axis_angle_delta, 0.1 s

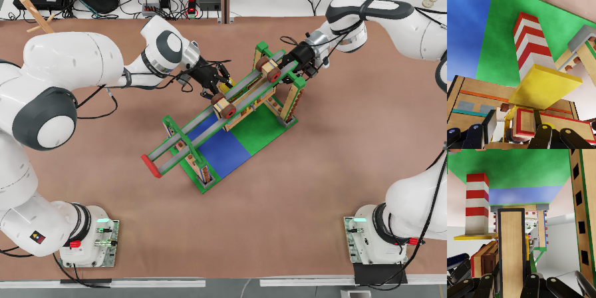R 492 -158 204, -60 76 -25, -79 -61 1, 32. L 455 2 181, -25 -70 -67, 88 -46 14, 49. Camera -87 15 1036, 35 1 -94, -1 -100 -1

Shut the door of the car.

right position: 0.3 0.0 0.0; rotation: 0.15 -0.84 -0.51 0.7; gripper: 0.0
left position: -0.2 0.1 0.3; rotation: -0.95 -0.10 0.28 0.8; gripper: 5.0
